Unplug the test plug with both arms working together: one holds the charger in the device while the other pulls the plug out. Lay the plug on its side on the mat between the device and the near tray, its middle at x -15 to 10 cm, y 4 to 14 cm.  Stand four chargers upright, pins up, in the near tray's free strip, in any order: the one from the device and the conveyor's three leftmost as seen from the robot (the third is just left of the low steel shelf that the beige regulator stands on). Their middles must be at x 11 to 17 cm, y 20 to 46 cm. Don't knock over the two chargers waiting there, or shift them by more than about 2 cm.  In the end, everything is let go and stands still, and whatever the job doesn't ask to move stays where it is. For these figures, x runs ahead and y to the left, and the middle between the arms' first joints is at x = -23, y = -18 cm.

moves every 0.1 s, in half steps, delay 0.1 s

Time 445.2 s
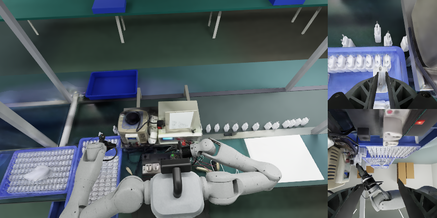C555 R494761343408538494507500400055e623731307 L397783376497582557600500506014e394732259

L500532502
L500564500
L501598494
L501612496e481466521
L503586491e481466523
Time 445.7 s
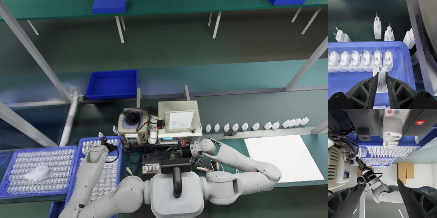C555 R494761343408538494507500400055e623731307 L397796377496581559600500506014e394730260

L502556488
L501536496
L500534498
L500518500500500500516
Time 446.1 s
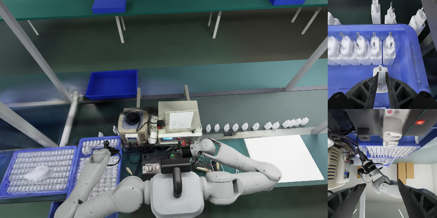C555 R494761343408538494507500400055e623731307 L397807376497582557600500506014e391726263

L500506502500500500516
L498500502502498500513
hold
hold
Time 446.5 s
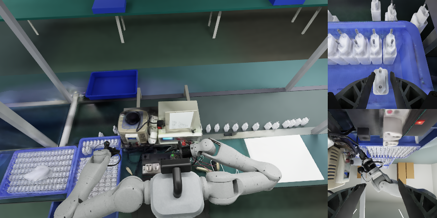C555 R494761343408538494507500400055e623731307 L397809376496582557600500506028e391726264

hold
hold
L500482500
L502462500
L493438507
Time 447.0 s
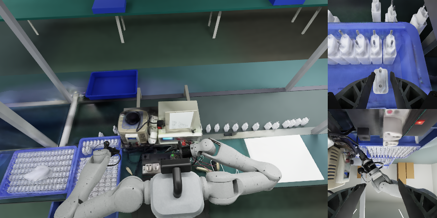C555 R494761343408538494507500400055e623731307 L397806376496582557600500507028e391726264

L484426513
L451444538498504500500
L426470556494506501500
L403492570490506504505
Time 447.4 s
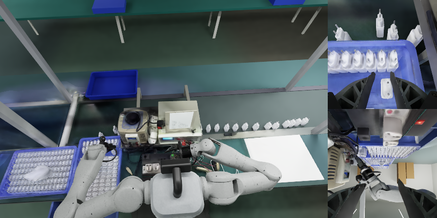C555 R494761343408538494507500400055e623731307 L391796380498583556600499505028e391724267

L400508574490508502505
L400514570488508504500
L403514564487508506500
L426516546489508506500
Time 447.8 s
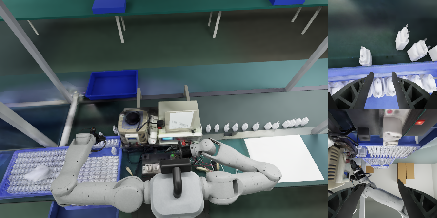C555 R494761343408538494507500400055e623731307 L373797395502586552600497500032e387708289

L446516531491506505500
L473514510492502503500
L492508501
hold
